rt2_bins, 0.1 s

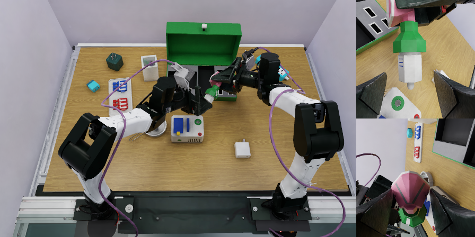R 433 -95 171, 47 84 -26, 10 -34 -93, 55. L 351 -42 153, 51 -82 -27, -65 -57 50, 71. Camera -172 50 947, 49 0 -87, 0 -100 0

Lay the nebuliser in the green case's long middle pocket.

0 128 128 128 128 128 128 210 130 125 126 129 129 129 39
